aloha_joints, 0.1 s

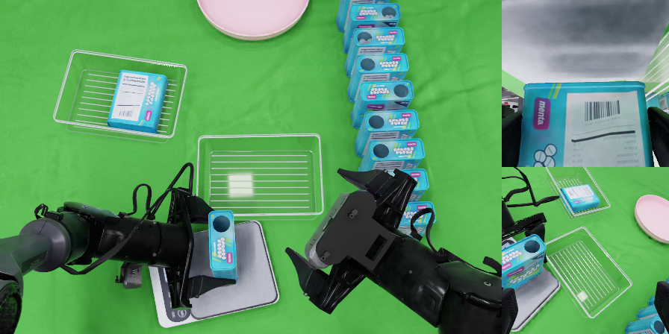R joints 60 64 -44 -44 31 31, 230 -68 275, 65 47 -59, 72 -62 30, 99. L joints -17 109 -41 -85 47 -34, 246 50 76, -1 -76 -65, 100 -4 2, 81. Camera 12 29 948, 38 -3 -92, -8 -100 0
[-0.304, 1.902, -0.716, -1.486, 0.815, -0.601, 0.81, 1.053, 1.115, -0.766, -0.768, 0.537, 0.539, 0.99]

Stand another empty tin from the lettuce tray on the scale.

[-0.310, 1.907, -0.703, -1.498, 0.815, -0.594, 0.75, 1.053, 1.115, -0.768, -0.765, 0.537, 0.538, 1.00]
